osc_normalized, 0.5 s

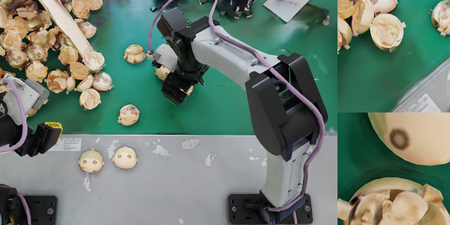R 313 -101 8, -3 1 -100, 82 -57 -3, 75. L 185 209 151, 46 -45 -76, -61 -79 9, 75. Camera -7 -8 849, 28 -6 -96, -1 -100 6

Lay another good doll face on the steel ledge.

[-0.004, 0.000, 0.002, 0.002, -0.006, -0.003, -0.61, 0.034, -0.313, 0.100, -0.308, -0.298, -0.392, -0.61]
